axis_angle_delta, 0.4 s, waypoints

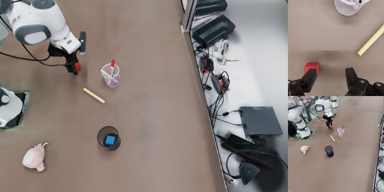R 343 176 93, -2 -1 -100, 7 -100 1, 56. Camera 648 -402 863, 3 45 -89, 100 -7 0

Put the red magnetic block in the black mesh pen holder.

position: -3.4 6.2 -1.3; rotation: 0.22 -0.49 0.84 1.9; gripper: 5.6
